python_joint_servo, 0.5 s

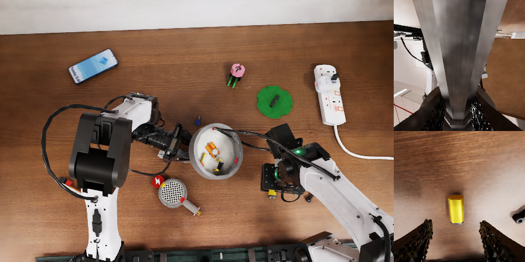R joints 17 78 42 -55 0 26, 189 -189 53, -1 0 -100, -15 -99 0, 54. L joints -14 130 79 -79 78 -49, 270 14 104, -37 -91 -16, 93 -38 0, 30. Camera 33 24 906, 35 0 -94, -4 -100 -1
right.servo_j([0.302, 1.358, 0.729, -0.955, -0.001, 0.460])
right.gripper.move(0.054)
left.servo_j([-0.250, 2.273, 1.380, -1.374, 1.353, -0.863])
left.gripper.move(0.030)

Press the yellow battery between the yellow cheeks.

right.servo_j([0.305, 1.401, 0.664, -0.845, -0.004, 0.427])
left.servo_j([-0.243, 2.273, 1.380, -1.373, 1.352, -0.862])
left.gripper.move(0.016)
